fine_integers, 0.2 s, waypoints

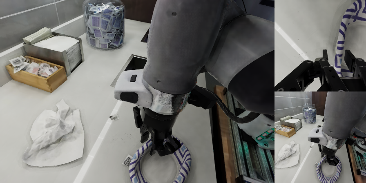R 380 291 42, 0 1 -100, -81 58 1, 36. Camera 380 501 400, 17 -73 -67, -94 -32 10
37982,29144,4151,-14320,27948,138,3554

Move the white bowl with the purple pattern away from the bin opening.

37823,28989,5561,-14344,27943,146,7524
